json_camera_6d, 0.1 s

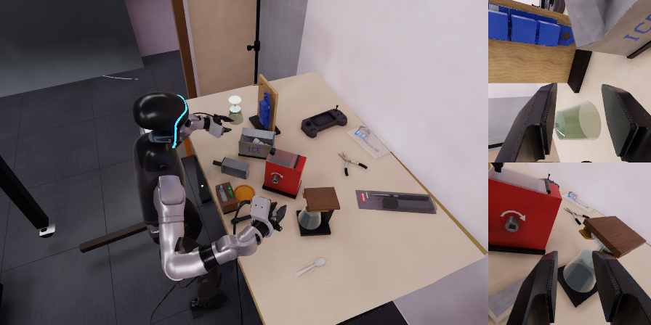R 107 133 896, 59 -48 65, 79 17 -59, 30. L -58 -159 1252, 86 0 51, -27 84 46, 38. Camera 965, 0 -64 -77
{"right": {"position": [0.107, 0.133, 0.896], "rotation": [-0.173, -0.858, -0.484, 0.792, 0.171, -0.586], "gripper": 0.030}, "left": {"position": [-0.058, -0.159, 1.252], "rotation": [0.430, 0.538, -0.725, -0.273, 0.843, 0.463], "gripper": 0.038}}

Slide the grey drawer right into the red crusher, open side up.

{"right": {"position": [0.107, 0.133, 0.896], "rotation": [-0.173, -0.858, -0.485, 0.792, 0.171, -0.586], "gripper": 0.031}, "left": {"position": [-0.084, -0.106, 1.235], "rotation": [0.255, 0.721, -0.645, -0.336, 0.691, 0.640], "gripper": 0.038}}
